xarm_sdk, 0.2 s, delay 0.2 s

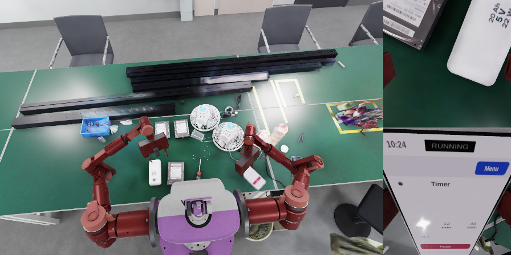R 270 -329 89, -21 -13 -97, 62 -78 -3, 81. L 395 195 115, -32 -11 -94, -36 93 1, 92. Camera -98 21 1300, 50 -3 -87, -9 -100 -1
right.set_servo_cartesian([269.6, -328.5, 88.7, -178.3, 13.9, 38.7])
right.set_gripper_position(750)
left.set_servo_cartesian([395.3, 195.3, 114.8, 179.1, -19.6, -158.5])
left.set_gripper_position(850)

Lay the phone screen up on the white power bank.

right.set_servo_cartesian([295.2, -266.9, 96.4, -177.1, 12.7, 11.5])
right.set_gripper_position(375)
left.set_servo_cartesian([397.5, 140.2, 133.2, 179.4, -19.7, -130.7])
